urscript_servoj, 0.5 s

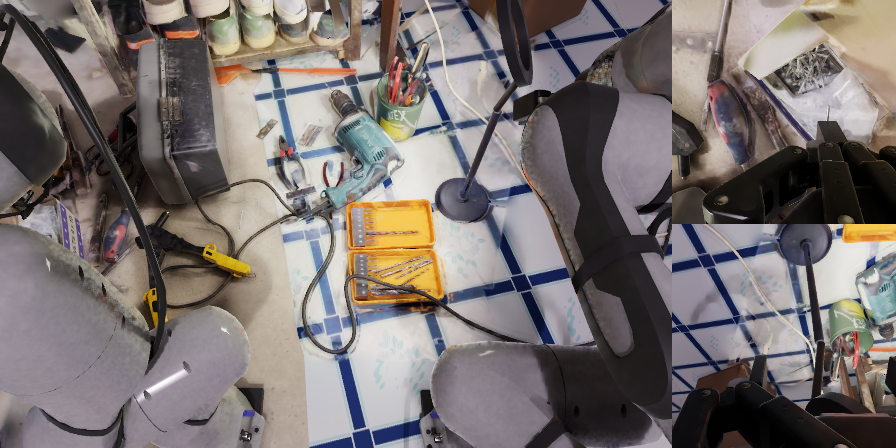R joints -3 -63 -8 -160 -3 127 -9, 352 -291 416, 51 0 -86, -1 100 0, 89. L joints 34 5 13 -133 -4 139 66, 356 605 156, 2 -1 -100, 31 95 0, 2. Camera -99 2 919, 49 1 -87, 1 -100 -1
servoj([-0.0555, -1.1066, -0.1370, -2.7856, -0.0579, 2.2160, -0.1563]) # right
rq_move(1) # right
servoj([0.5868, 0.0895, 0.2304, -2.3259, -0.0652, 2.4240, 1.1576]) # left
rq_move(249) # left

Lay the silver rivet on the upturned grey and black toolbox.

servoj([0.5753, 0.0480, 0.2369, -2.3487, -0.0145, 2.3950, 1.0958]) # left
rq_move(254) # left
